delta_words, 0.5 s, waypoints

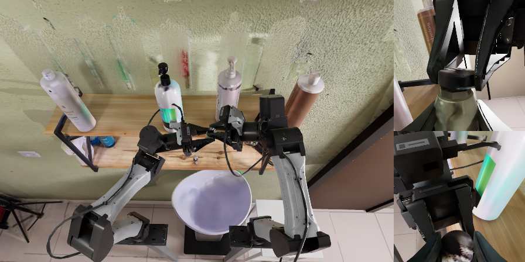R 38 565 374, -91 33 25, 21 -17 96, 27. L 30 602 384, 98 -15 10, 13 20 -97, 32. Camera 990, -2 83 55, 100 2 0

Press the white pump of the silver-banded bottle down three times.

R left 1 down 10 tipnear 5 cw 16 tipleft 2 close 3 L up 15 near 8 tipaway 6 ccw 22 tipright 6 close 6
